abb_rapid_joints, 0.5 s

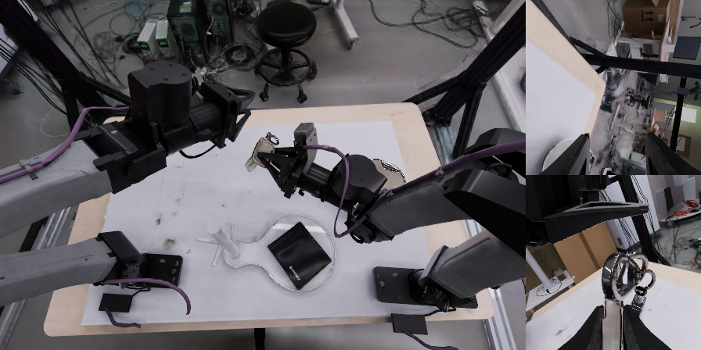R joints 53 100 20 81 -11 22, 224 32 167, 45 89 1, 83 -42 -37, 11. L joints -38 65 42 1 2 -90, 295 69 238, 70 -60 -39, 30 -24 92, 35. Camera -35 7 616, 43 5 -90, 6 -100 -3
T_ROB_R: MoveAbsJ [52.5,100.2,20.2,80.5,-10.8,22.0], vmax, fine, tool0;
T_ROB_R: g_MoveTo 11.4;
T_ROB_L: MoveAbsJ [-38.4,65.1,41.7,0.7,1.8,-89.9], vmax, fine, tool0;
T_ROB_L: g_MoveTo 35.2;

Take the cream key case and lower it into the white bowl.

T_ROB_R: MoveAbsJ [52.3,100.3,20.1,84.1,-11.5,22.2], vmax, fine, tool0;
T_ROB_R: g_MoveTo 0.0;
T_ROB_L: MoveAbsJ [-38.4,65.1,41.7,-0.1,1.8,-89.6], vmax, fine, tool0;
T_ROB_L: g_MoveTo 35.8;
